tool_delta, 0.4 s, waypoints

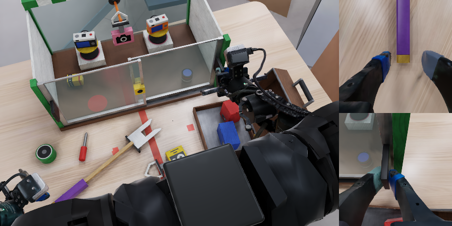R 133 652 480, -25 50 83, 96 0 29, 8. L -276 738 163, 43 81 40, 68 -1 -73, 37. Camera 787, 0 88 48, 100 0 0

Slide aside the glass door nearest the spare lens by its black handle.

R499456500500500500492 L500500500500500500501
